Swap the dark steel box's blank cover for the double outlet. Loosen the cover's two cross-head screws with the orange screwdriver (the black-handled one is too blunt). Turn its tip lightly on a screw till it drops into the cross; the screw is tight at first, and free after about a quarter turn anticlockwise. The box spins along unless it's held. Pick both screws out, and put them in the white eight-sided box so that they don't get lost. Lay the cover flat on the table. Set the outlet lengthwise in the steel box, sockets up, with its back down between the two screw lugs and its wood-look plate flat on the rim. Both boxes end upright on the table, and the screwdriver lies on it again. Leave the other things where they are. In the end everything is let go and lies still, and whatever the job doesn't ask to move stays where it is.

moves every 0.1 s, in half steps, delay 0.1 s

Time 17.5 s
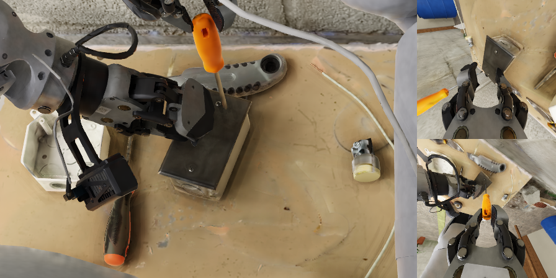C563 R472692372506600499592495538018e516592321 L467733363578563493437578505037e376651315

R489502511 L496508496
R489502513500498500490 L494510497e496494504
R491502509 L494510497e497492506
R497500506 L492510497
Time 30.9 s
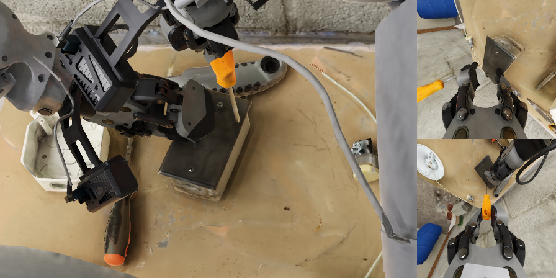C563 R476692366499600506449495586018e513577316 L467733363578562493438578505036e376650316

R495494494502536498490 L494508499
R497494494504536498490 L494508499
R497494492502538498490e508498499 L494508499
R497492492502536498490e516502503 L494508499
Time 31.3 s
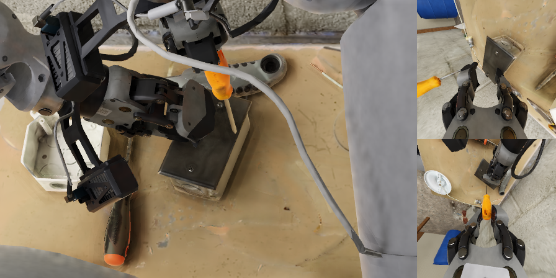C563 R475692363501600506472495596018e509575315 L467733363578562493438578505036e376650316

R491496491500538502490 L494508499
R491496489500538500490 L494508499
R493496491502538500490 L494508499
R493496489502536500490e516504505 L494508499
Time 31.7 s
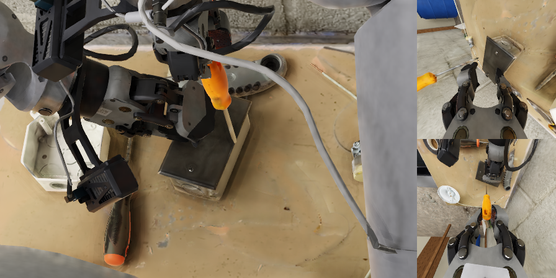C563 R474692360503600505504495600018e511576315 L467733363578562493438578505036e376650316

R495494490502536498490e523508506 L494508499
R491496487500538502490 L494508499
R493496487500538502490 L494508499
R495496488500538500490 L494508499
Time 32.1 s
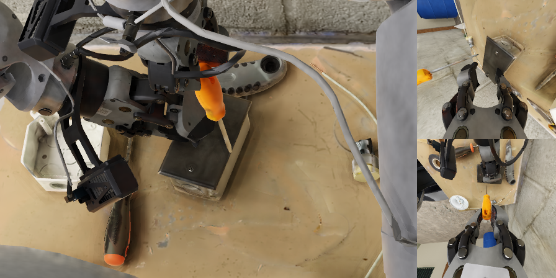C563 R472692357505600505531494595018e513577316 L467733363578562493438578505036e376650316

R493496493500538500490 L494508499
R490496495500538500490e513512507 L494508499
R488498499500538500490e513518509 L494508499
R482498504500538502490 L494508499
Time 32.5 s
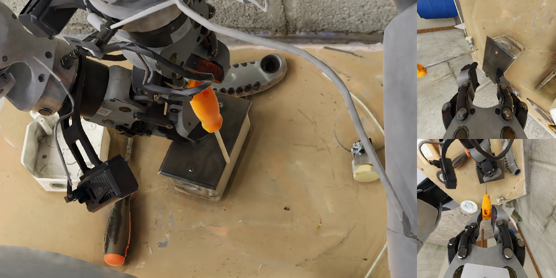C563 R471692355507600503553494584018e514577316 L467733363578562493438578505036e376650316

R485498507500538502490 L494508499
R484498505500538500490 L494508499
R484498503502538500490 L494508499
R480498504502538500490e505520508 L494508499
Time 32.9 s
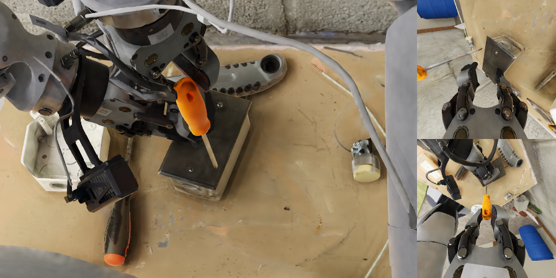C563 R468692355507600500577494563018e514581318 L467733363578562493438578505036e376650316

R486498505500520500490e507516507 L494508499
R492498503 L494508499
R501496506 L494508499
R501494506 L494508499
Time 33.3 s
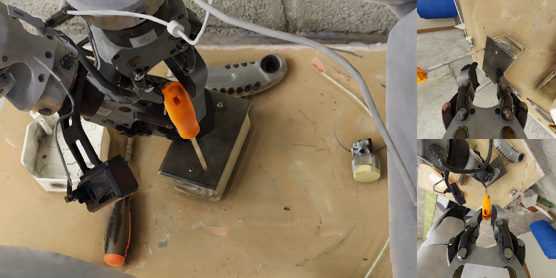C563 R466693354507600499585494553018e515583319 L467733363578562493438578505036e376650316

R501494506 L494508499
R501494506 L494508499
R498496504 L494508499
R498496502 L494508499
L494508499
L494508499
L494508499
L494508499
L494508499
R496502500500518500490 L494508499
R490502501500534500490 L494508499
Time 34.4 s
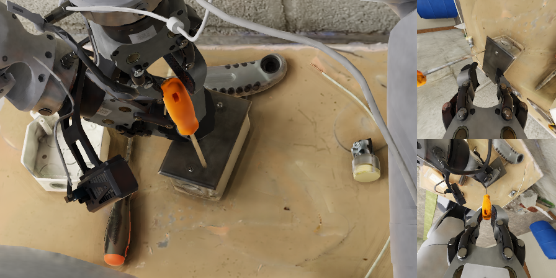C563 R466692355507600500586494551018e515583319 L467733363578562493438578505036e376650316

R486504499500534502490 L494508499
R486506497500528502490 L494508499
R492506497500514500490 L494508499
R496504498 L494508499
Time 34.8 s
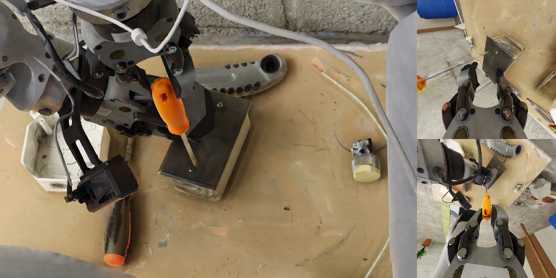C563 R463692355507600499595494531018e515585319 L467733363578562493438578505036e376650316

Re506510503 L494508499
Re506510503 L494508499
R498504496 L494508499
L494508499
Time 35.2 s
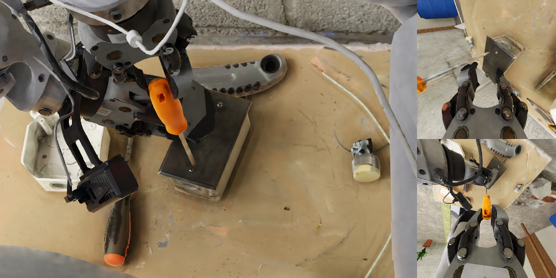C563 R463692355507600499595494531018e515586320 L467733363578562493438578505036e376650316

L494508499
L494508499
L494508499
L494508499
L494508499
L494508499
L494508499
R500500502500502502490 L494508499
R500500504502500504490 L494508499
L494508499
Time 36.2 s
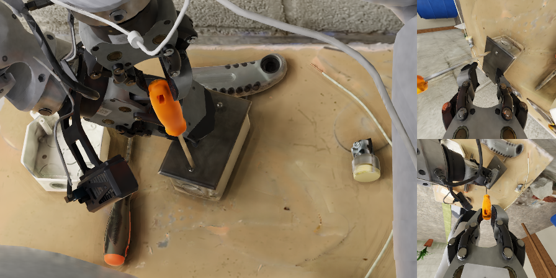C563 R463692356506600499595494530018e516587320 L467733363578562493438578505036e376650316

R500502498500500504490 L494508499
L494508499
L494508499
L494508499
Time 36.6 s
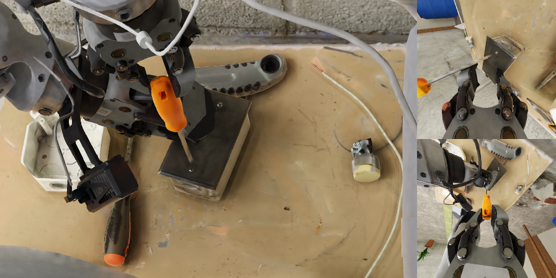C563 R463693356505600500595496530018e517587320 L467733363578562493438578505036e376650316

L494508499
L494508499
L494508499
L494508499
L494508499
L494508499
L494508499
L494508499
L494508499
L494508499
R500504500 L494508499
R500506500 L494508499
R500506500 L494508499
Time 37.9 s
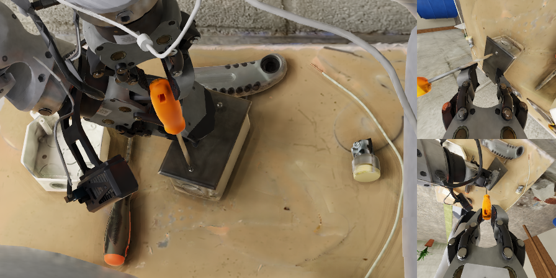C563 R463693356504600500595496530018e517587320 L467733363578562493438578505036e376650316

R500504502 L494508499
R502502502 L494508499
R502502504 L494508499
R502502504 L494508499
R502504504 L494508499
R500504502 L494508499
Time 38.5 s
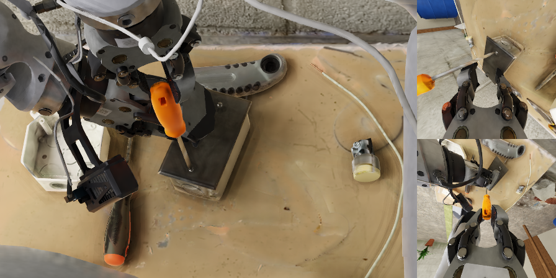C563 R463694356504600500595496530018e517587320 L467733363578562493438578505036e376650316

L494508499
L494508499
R500502502 L494508499
R500504502 L494508499
R502504500 L494508499
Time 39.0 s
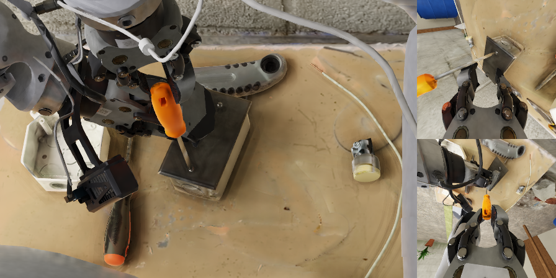C563 R463694356504600500595496530018e517588320 L467733363578562493438578505036e376650316

L494508499
L494508499
L494508499
L494508499
L494508499
L494508499
L494508499
L494508499
L494508499
L494508499
L494508499
L494508499
L494508499
R502502498500494500490 L494508499
R502502498500490500490 L494508499
R502502496500482498490 L494508499
R502502496500476498490 L494508499
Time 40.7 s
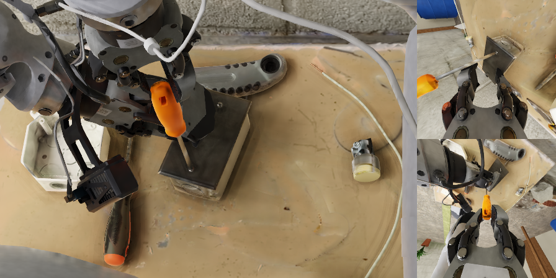C563 R463695356503600500594497535018e517588320 L467733363578562493438578505036e376650316

R502502496500472498490 L494508499
R502502496500470498490 L494508499
R502502496500470498490 L494508499
R502502496500470498490 L494508499
